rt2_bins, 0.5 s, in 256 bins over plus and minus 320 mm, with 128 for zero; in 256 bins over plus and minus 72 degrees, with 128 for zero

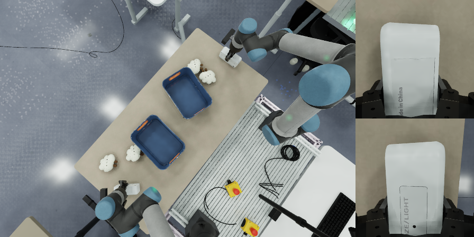R 528 -537 49, 0 0 -100, 1 -100 0, 45. L 502 482 51, 0 0 -100, 68 -74 0, 45. Camera 439 98 1071, 9 -11 -99, -77 -63 0

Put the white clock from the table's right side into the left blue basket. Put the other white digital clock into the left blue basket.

0 128 127 128 128 128 128 245 128 128 128 128 128 128 246
